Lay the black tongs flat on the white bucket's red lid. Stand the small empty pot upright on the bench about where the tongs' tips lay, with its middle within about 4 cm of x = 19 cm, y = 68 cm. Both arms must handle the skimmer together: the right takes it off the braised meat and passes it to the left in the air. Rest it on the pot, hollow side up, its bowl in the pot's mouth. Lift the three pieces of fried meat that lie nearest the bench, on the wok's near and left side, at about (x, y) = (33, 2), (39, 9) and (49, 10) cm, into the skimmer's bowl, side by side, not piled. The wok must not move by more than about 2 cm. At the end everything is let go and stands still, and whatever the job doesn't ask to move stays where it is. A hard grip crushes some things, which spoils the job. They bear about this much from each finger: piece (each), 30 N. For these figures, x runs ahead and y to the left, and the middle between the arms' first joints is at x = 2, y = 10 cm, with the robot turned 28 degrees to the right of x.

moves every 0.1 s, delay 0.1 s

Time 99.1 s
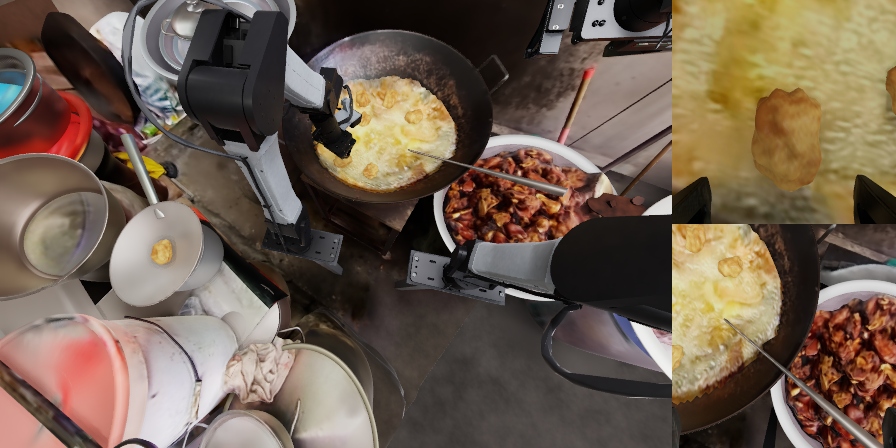C571 R572570336506586551599500488098 L482648360513598512575498434070

L499530495499500500505
L498530492
L498527489496500501500
L498522490497500501500
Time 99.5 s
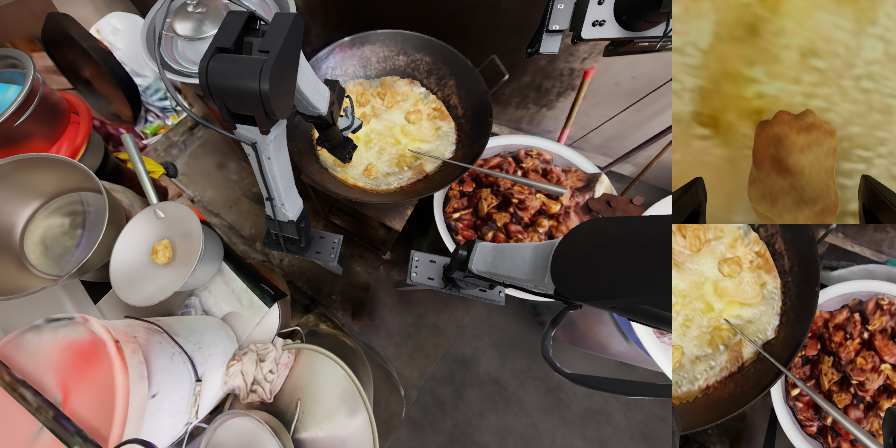C571 R572570336506586551599500488098 L482656362514598513575498434075

L499519492
L499516493
L498515493
L498512493
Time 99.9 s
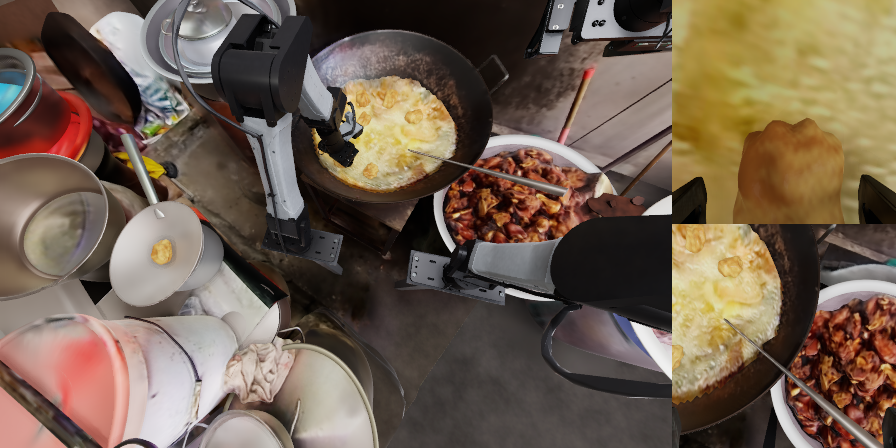C571 R572570336506586551599500488098 L483661362513598512575498434075

L498509493499500500495
L498507494499500500495
L498506493499500500494
L498506493499500500494
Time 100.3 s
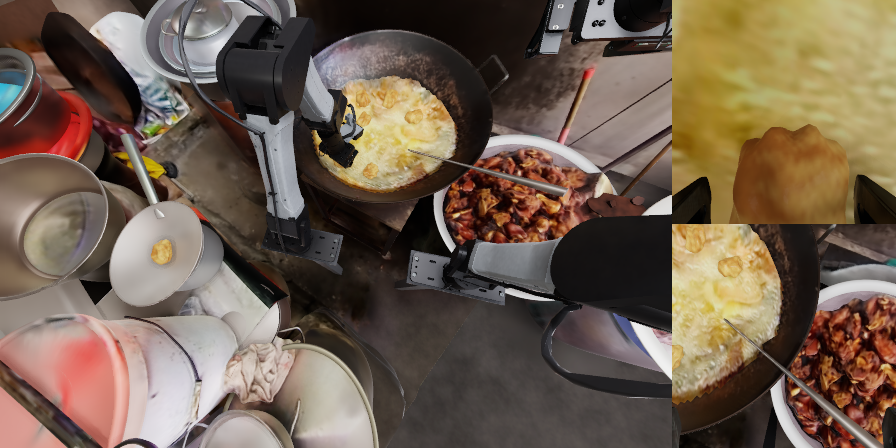C571 R572570336506586551599500488098 L483662362513598512575498434069

L498505494499500500494
L498505493499500500494
L498504493499500500494
L498504493499500500494
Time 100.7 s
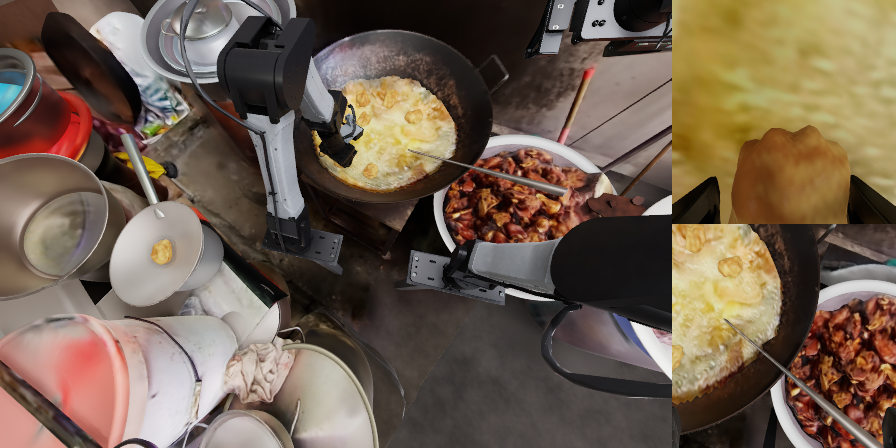C571 R572570336506586551599500488098 L483662362514598512575498434059

L498504492498500500494
L498503494498500500494
L498502496499500500494
L498501497499500500494
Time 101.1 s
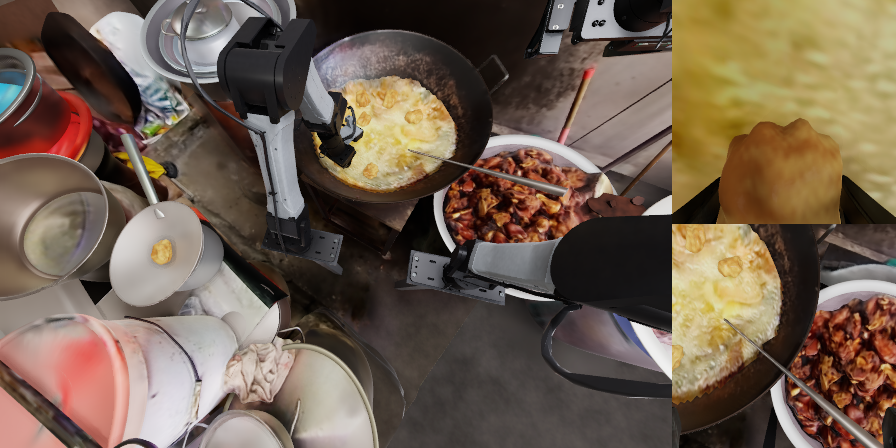C571 R572570336506586551599500488098 L483663361514598511575497433051

L498501498499500501494
L498501498499500501495
L498501498499500501495
L498501498500500501507
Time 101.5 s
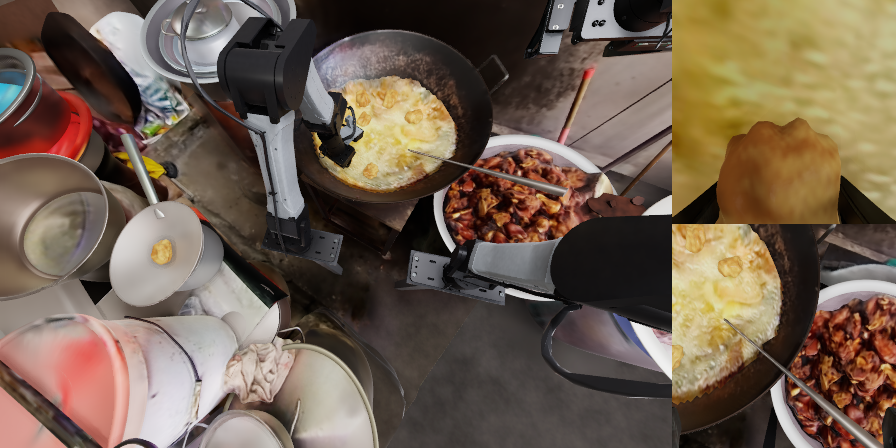C571 R572570336506586551599500488098 L483663361514598511575497433050

L498501498
L498501498
L499501498
L499501498
L499498497
L498495497
L498495497
L499495498
L499495498
L499495498
L499495498
L499495498
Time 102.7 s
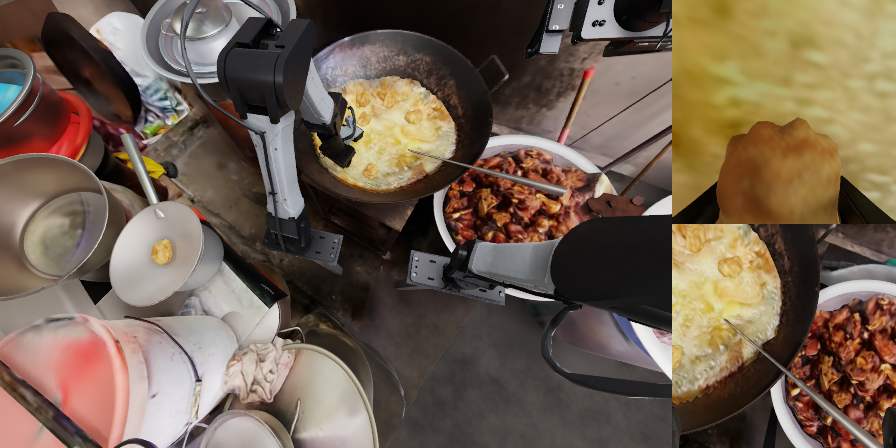C571 R572570336506586551599500488098 L483663361514598511575497433049

L499496500
L500497501
L500497502
L500497502
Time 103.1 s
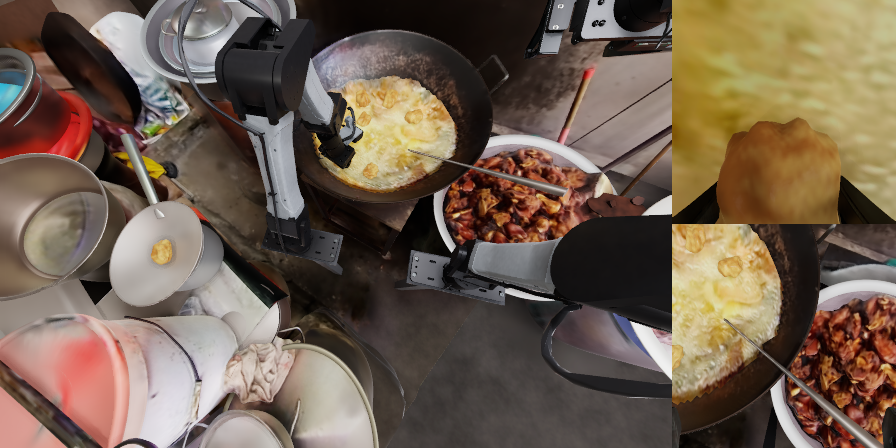C571 R572570336506586551599500488098 L482663360514598511575497433049

L500498503
L501498503
L501498503
L500498503
L501498503
L501498503
L501498503
L501498503
L501499503
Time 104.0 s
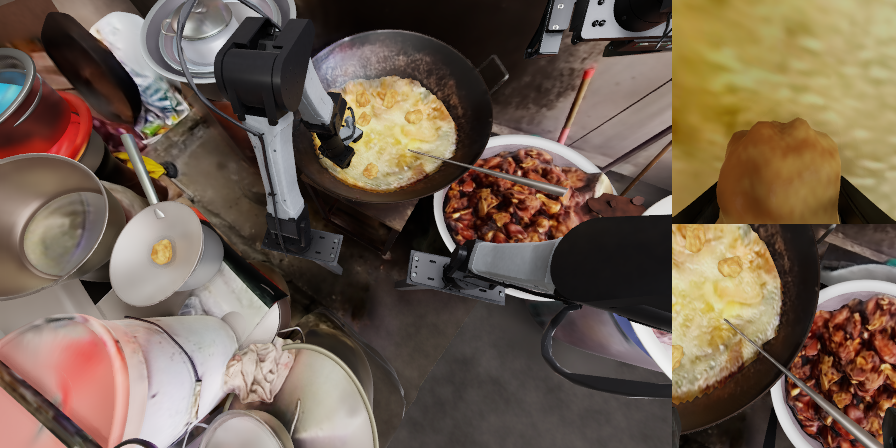C571 R572570335506586551599500488098 L482662360513599510575497434050

L501499502
L501499502
L501499502
L501499502
L501499502
L501499502
L500482502
L500465502
L497447504502498499500
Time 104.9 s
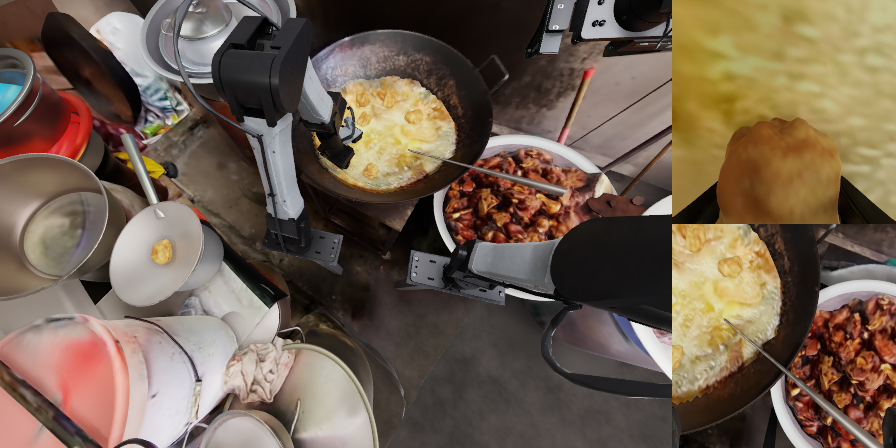C571 R572570335506586551599500488098 L481658357512599507575496433050

L495438508504496498500
L487435506505494498500
L480435504505491498500
L474437500505489498500
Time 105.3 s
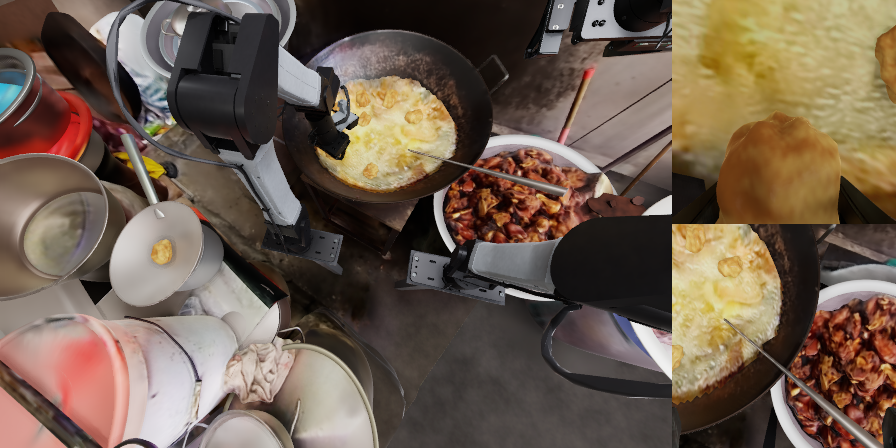C571 R572570335506586551599500488098 L477637354512599507578496437050

L472439498505489498500
L464445494505488498500
L459451491505488498500
L460464490504490498500
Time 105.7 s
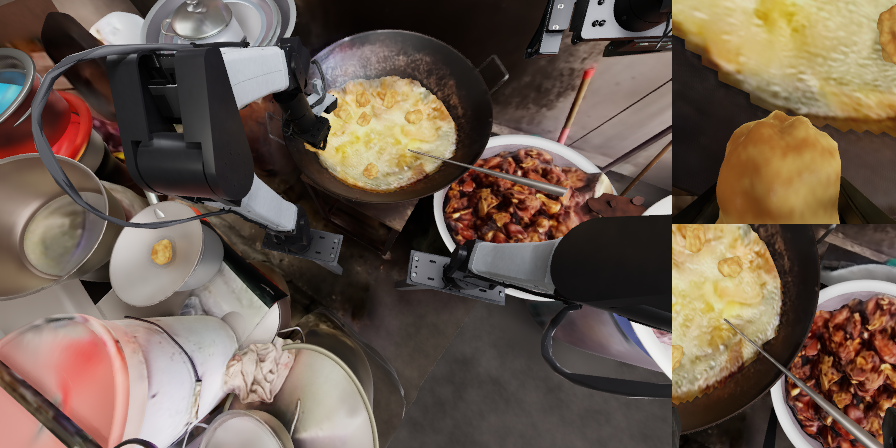C571 R572570335506586551599500488098 L464619348510599511586497449050

L464475491503492498500
L467482491503494498500
L478487495503497498500
L478489494503497497500
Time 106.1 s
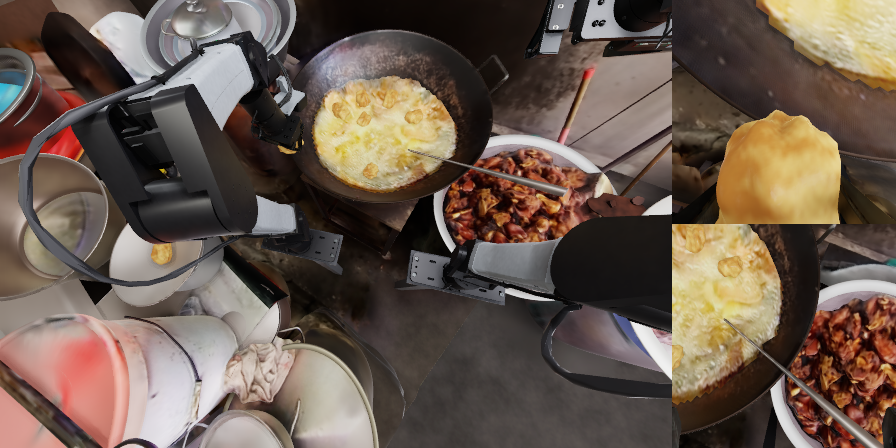C571 R572570335506586551599500488098 L451613342508599513591498459050

L474492490502496497500
L468493487501495497500
L478495492502498497500
L478497491502499497500
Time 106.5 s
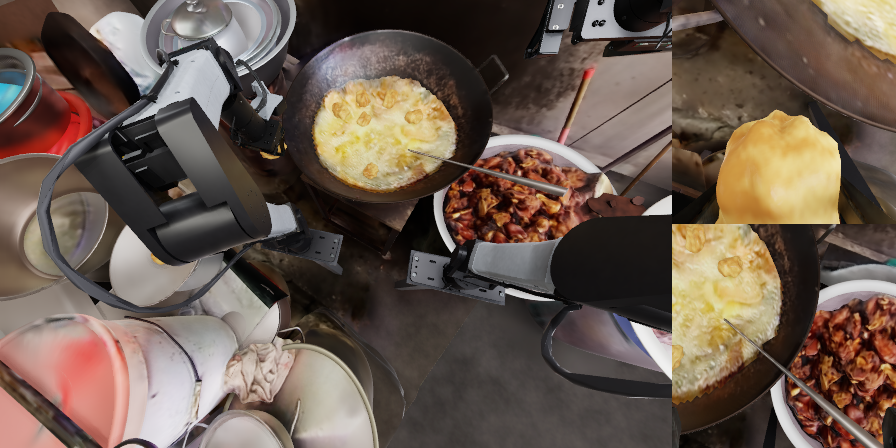C571 R572570335506586551599500488098 L441611337507599513594498467050

L474498489502498497500
L468498485501496497500
L477499490501498497500
L476498491502499497500
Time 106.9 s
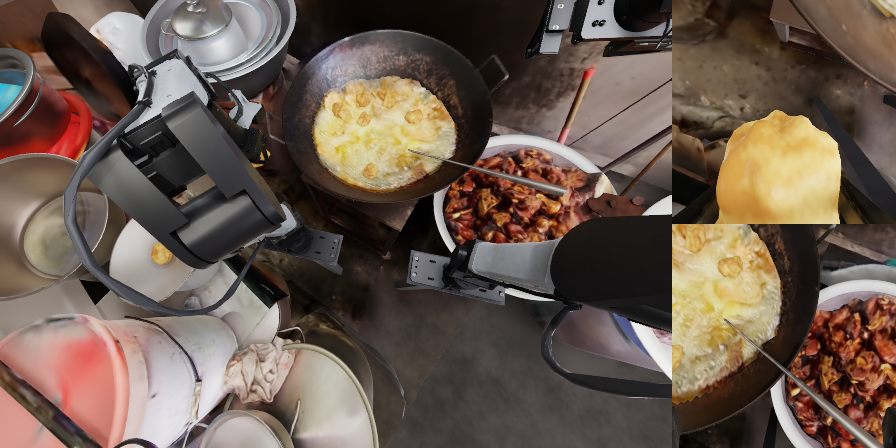C571 R572570335506586551599500488098 L431610331506599514596498474050

L472498490503498497500
L465497488502496497500
L474497494502499497500
L473497495503499498500
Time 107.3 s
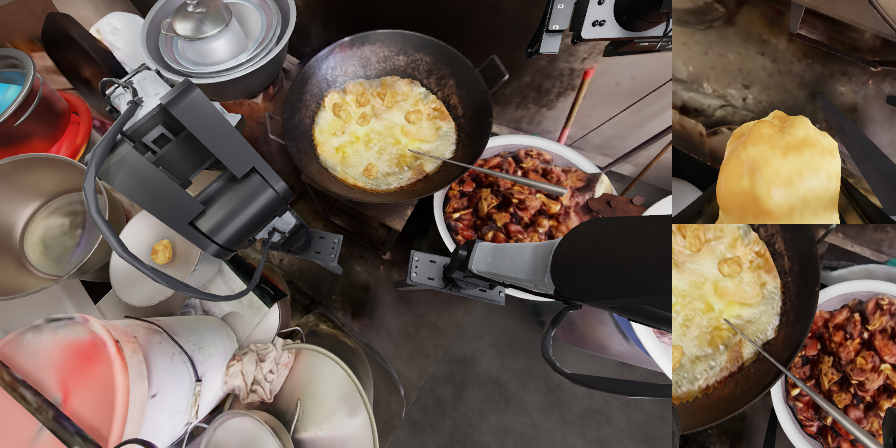C571 R572570335506586551599500488098 L421610325505599514598498480050

L470498492503497497500
L463498489503495497500
L472498494502498497500
L472498493503498498500
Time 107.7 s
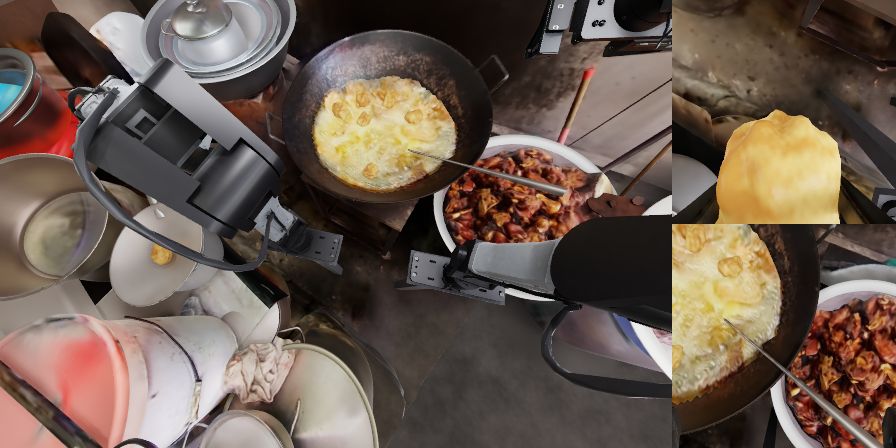C571 R572570335506586551599500488098 L411610319505599515599497487050

L468498491503497498500
L461499487503495498500
L470500493503497498500
L471501492503497498500
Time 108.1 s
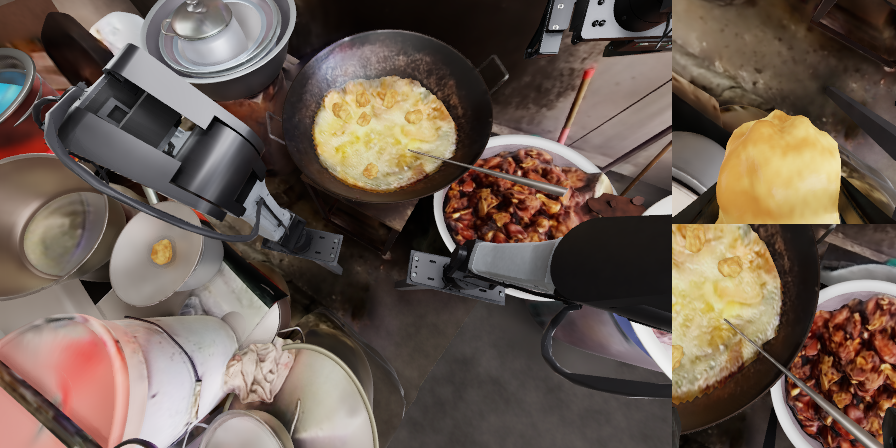C571 R572570335506586551599500488098 L401610314504599515600497493050

L467500490503496498500
L461501485503493498500
L470502490503495498500
L471503489504495497500
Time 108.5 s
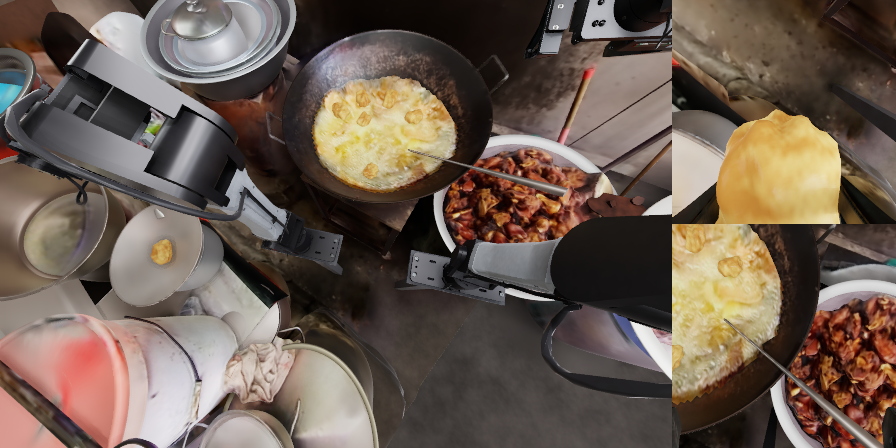C571 R572570335506586551599500488098 L391610308503599515600497500050

L467504486504494498500
L461506482504492498500
L471506488503495498500
L472508487503494498500
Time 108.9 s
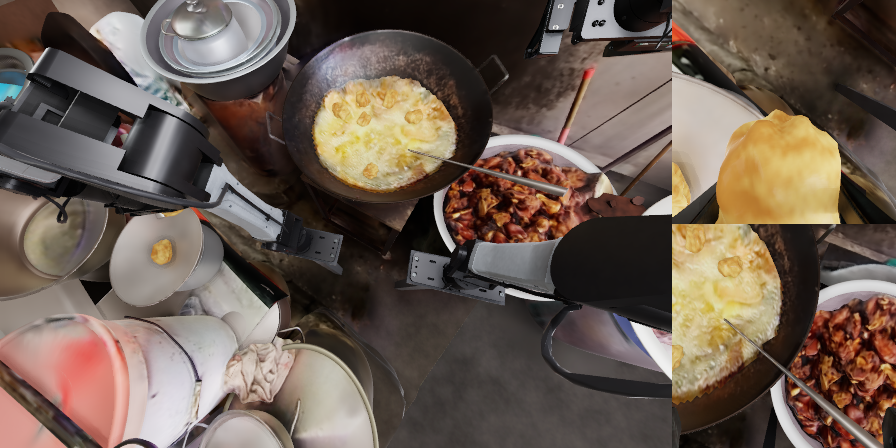C571 R572570335506586551599500488098 L381610301503599515600496508050

L471510482504493499500
L467513475504490499500
L474511482504493498500
L475519487504494499500
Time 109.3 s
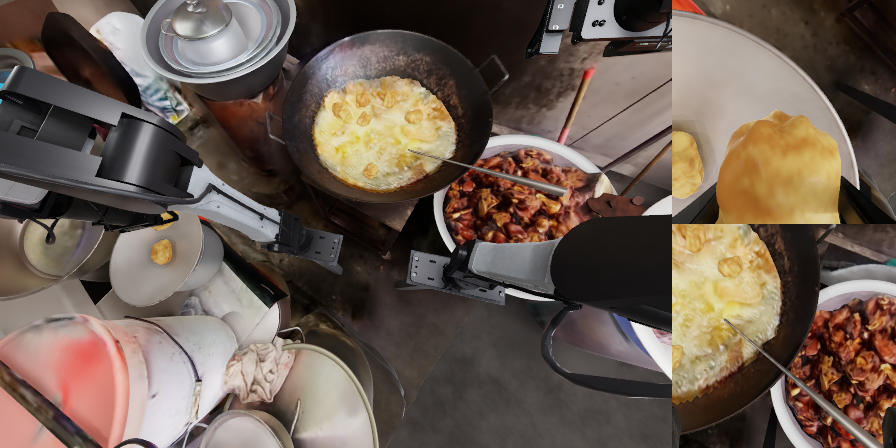C571 R572570335506586551599500488098 L374613292503599515598494517050

L475527487504494500500
L478530487504494499500
L487533493503496498500
L492533500503498499500
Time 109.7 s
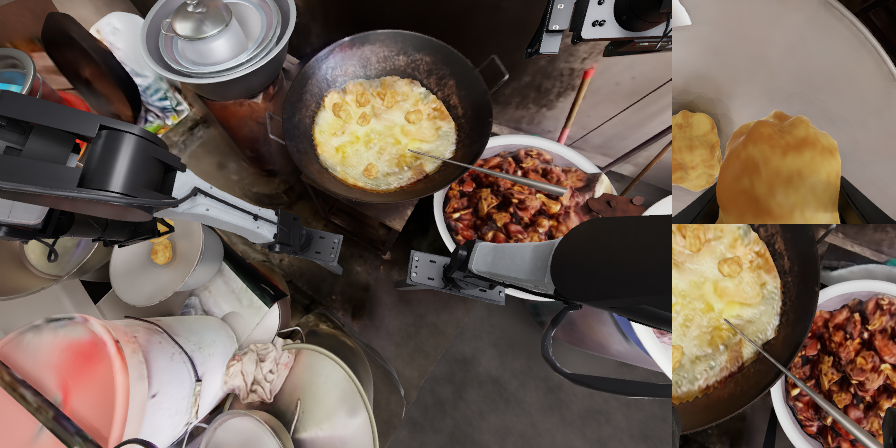C571 R572570335506586551599500488098 L368620288500599515597497523050

L499534503504499497500
L505535503504499495500
L505527503504499495500
L504523503504499495500
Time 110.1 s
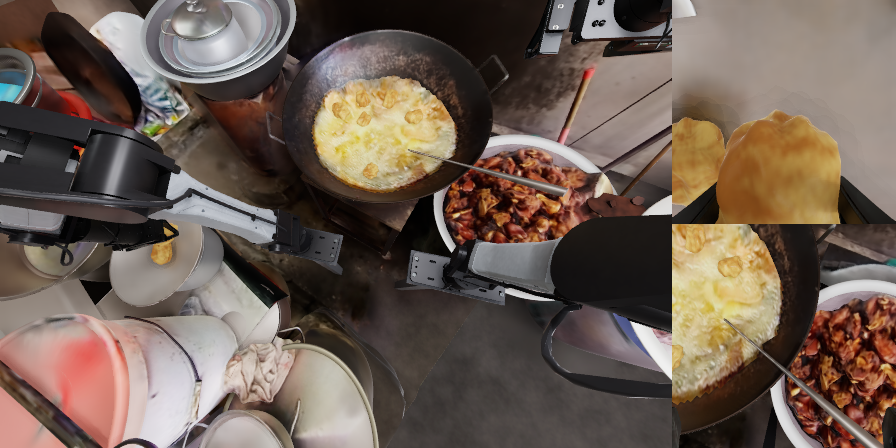C571 R572570335506586551599500488098 L367626288499599515597498523050

L502522503504499496500
L503524503504499496500
L504525503504499496500
L504524503504499496500
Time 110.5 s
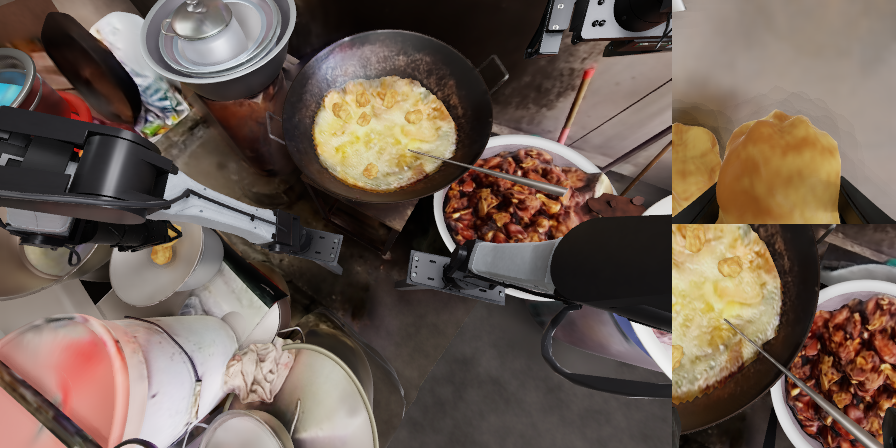C571 R572570335506586551599500488098 L367629287498599515597498523050

L504523503504499496500
L505523503504499495500
L505520503504499496500
L504517503504499496500
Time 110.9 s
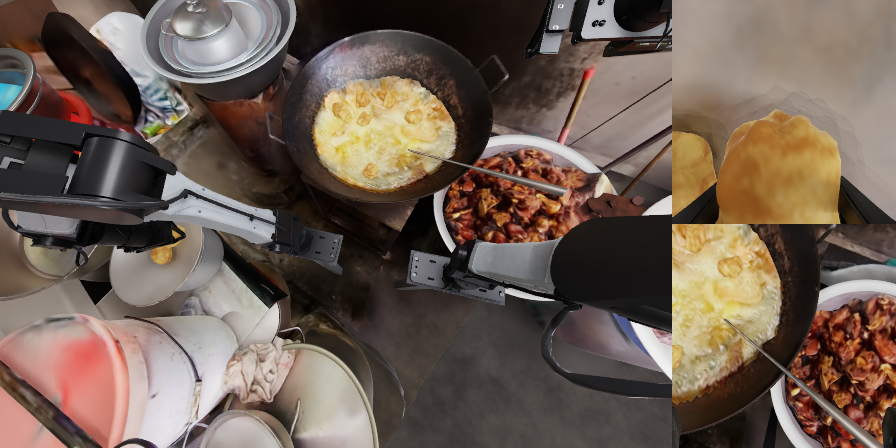C571 R572570335506586551599500488098 L367632287499599515597498523050

L504514503504499496500
L503514503504499496500
L503514503504499496500
L503514503504499496500
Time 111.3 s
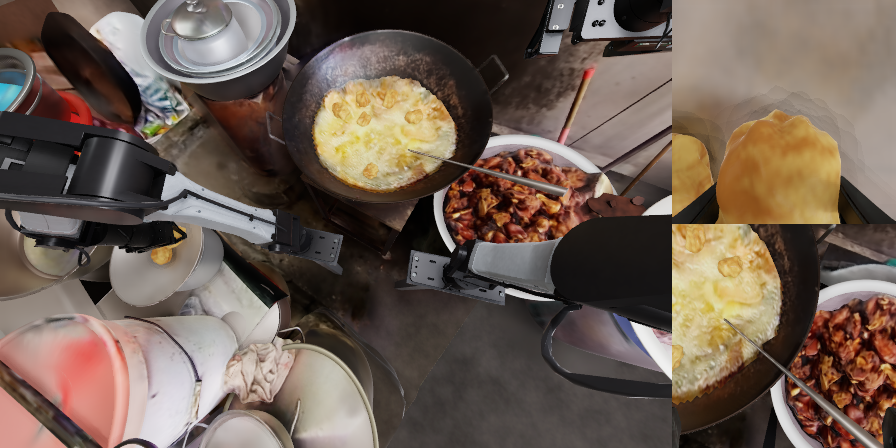C571 R572570335506586551599500488098 L367632287499599516597497523050

L503512503503499497500
L503511503501500497500
L504509502500500497500
L504509502500500497500
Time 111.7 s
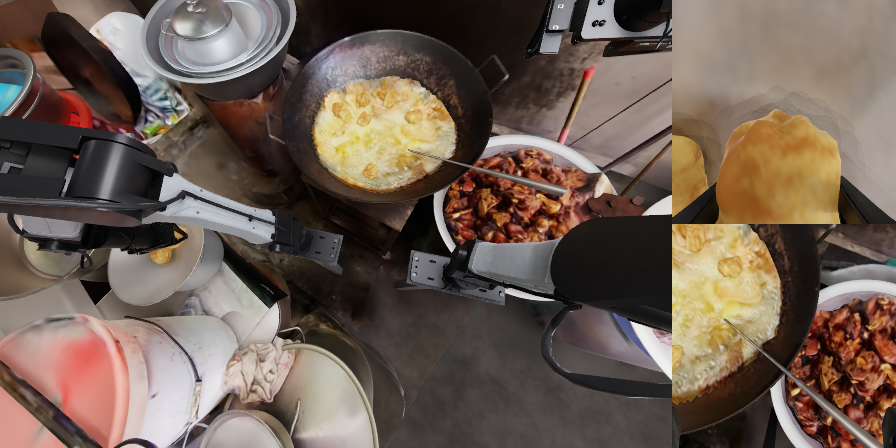C571 R572570335506586551599500488098 L366633287499598519597496524050

L504509502500500497500
L504508501
L504508501500500497517
L504507501500500497517
L503504501500500498509
L501498501
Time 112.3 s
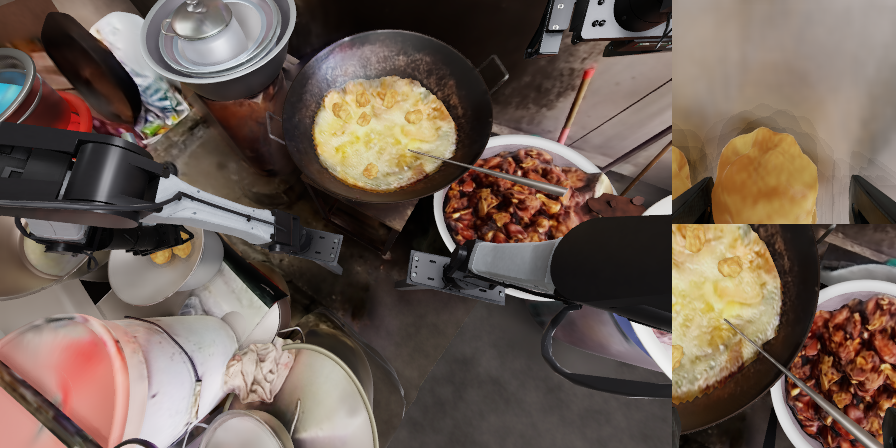C571 R572570335506586551599500488098 L367636287502598519597494524066

L501498501
L501498501
L503483501
L504469501
L505452501
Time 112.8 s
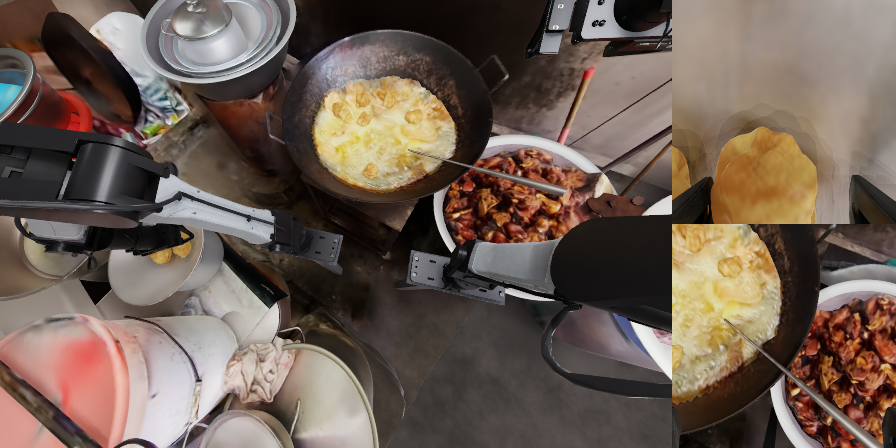C571 R572570335506586551599500488098 L368634287504598519597491524066

L502441501500500504500
L503447512500502506500
L503456523500503509500
L508463532500505508500
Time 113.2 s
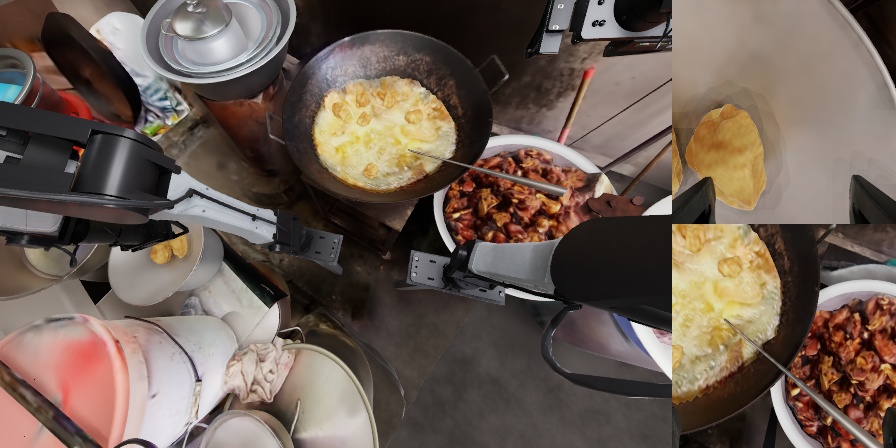C571 R572570335506586551599500488098 L373621291506598519597489522066

L508472525500503506500
L516478523500502504507
L522481523500502503507
L528479528500503503500
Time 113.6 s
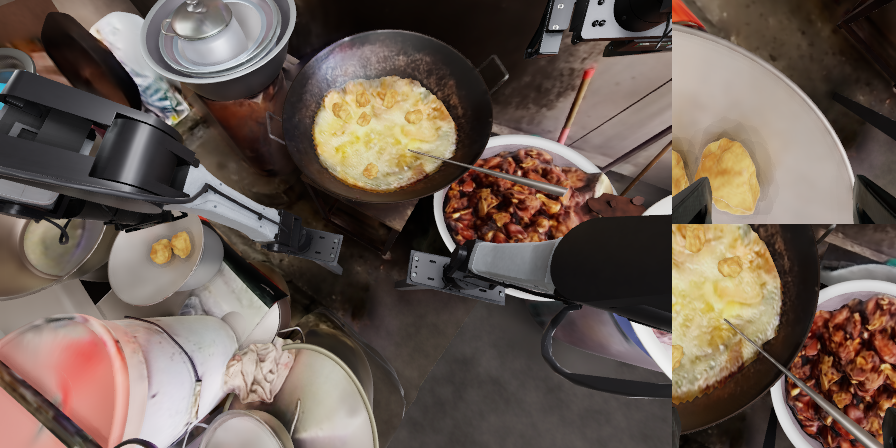C571 R572570335506586551599500488098 L378616300505598519598492516073

L519480520500501504500
L522484516500500503500
L529487515499500503500
L536487519499502503500
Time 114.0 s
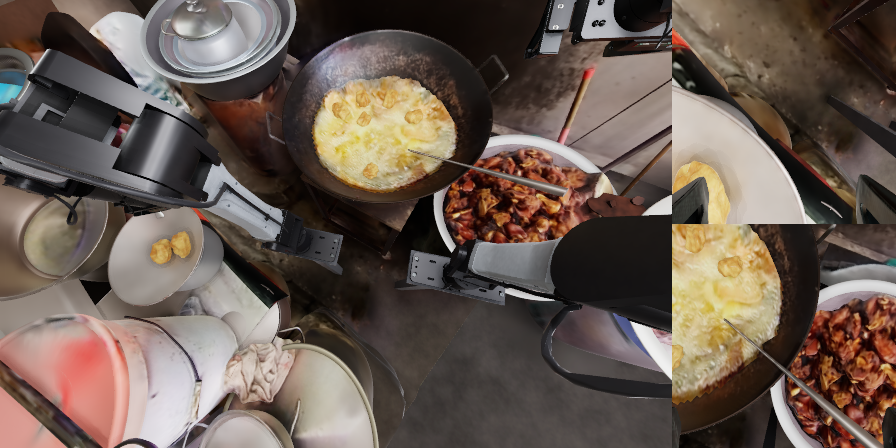C571 R572570335506586551599500488098 L387612307505598519599493513073

L526487513499501503500
L526490510499500503500
L530493510
L537493513499501503500
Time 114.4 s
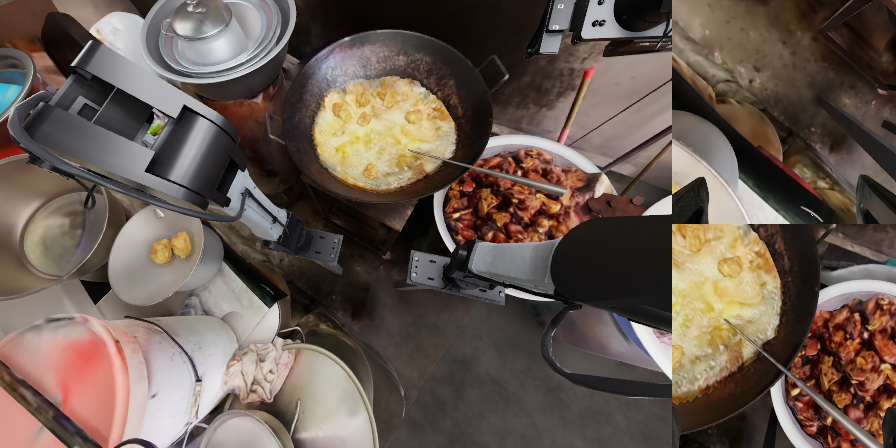C571 R572570335506586551599500488098 L398611313506598518599493509073

L526491509500500504500
L527493507499499503500
L531495507499499503500
L538496509
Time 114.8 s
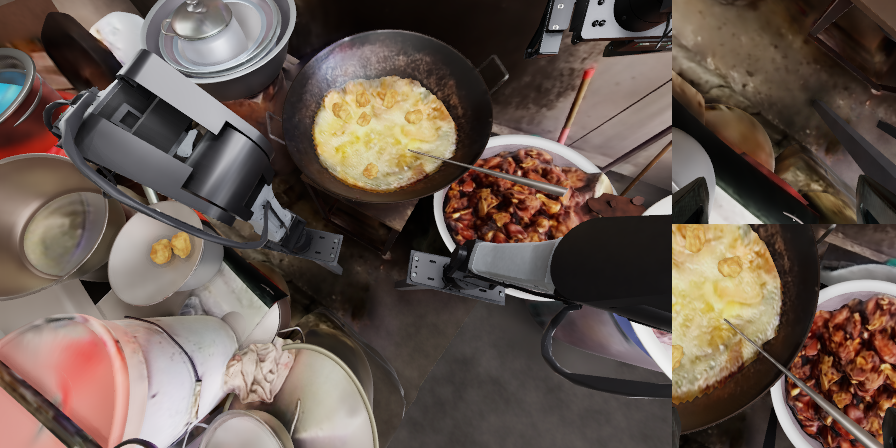C571 R572570335506586551599500488098 L409610317505598519600494506073

L527495505499498503500
L527496505499498502500
L530498506499498502500
L537498508500499503500
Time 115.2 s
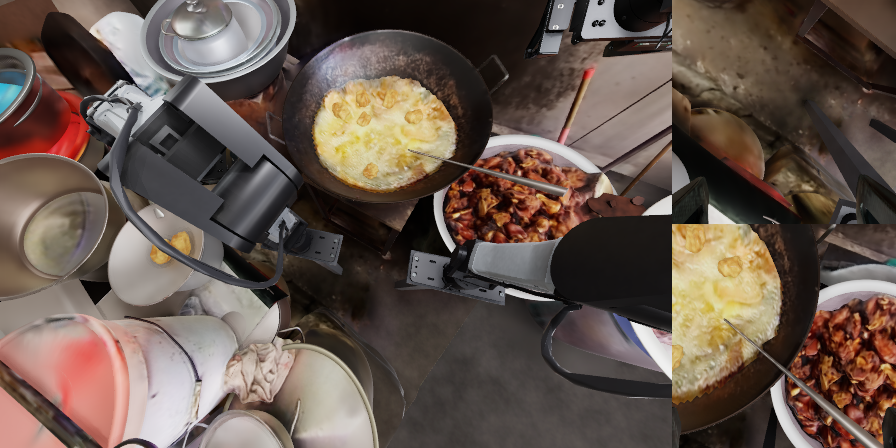C571 R572570335506586551599500488098 L421610321506598518600494503073

L526496505500497503500
L526497505499496503500
L529498506499497503500
L535498507499497503500
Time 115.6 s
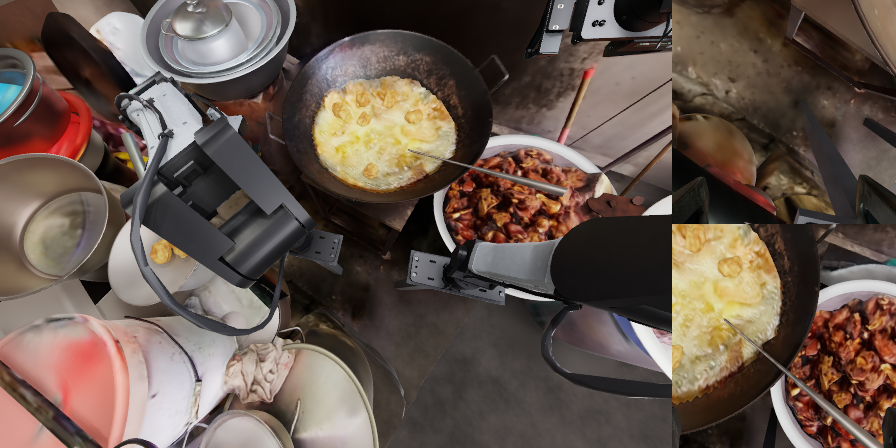C571 R572570335506586551599500488098 L433610324506598518600494499073

L524497504500495503500
L524498505500494503500
L528499506500495503500
L534499508500496503500
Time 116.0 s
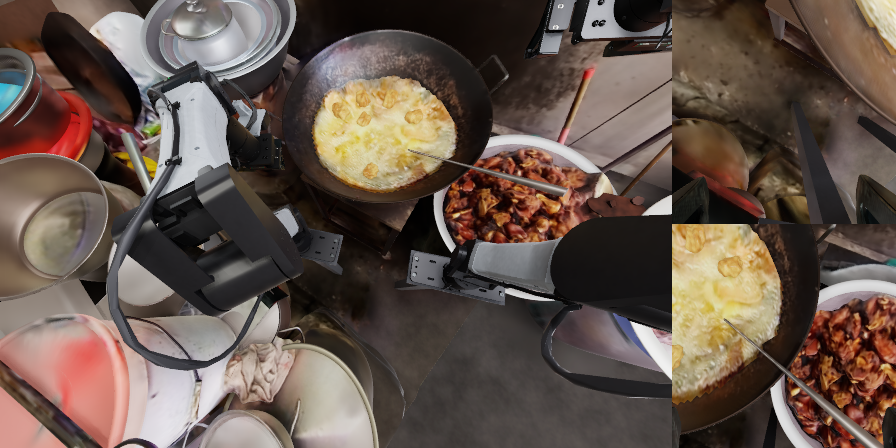C571 R572570335506586551599500488098 L445610327506598516600494496073

L521498506501494503500
L521498508502493503500
L525499510502494504500
L532500513502496503500
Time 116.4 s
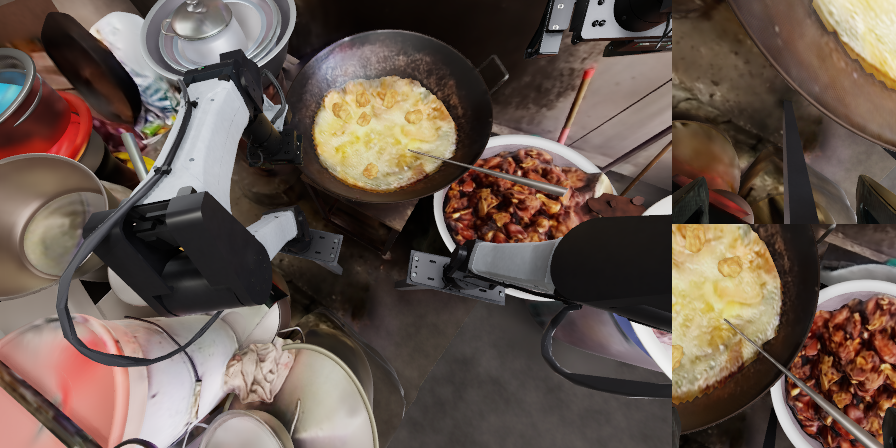C571 R572570335506586551599500488098 L456611329507599515600494493073

L521500511502494503500
L521500513503493503500
L526500516504495503500
L533501518504496503500
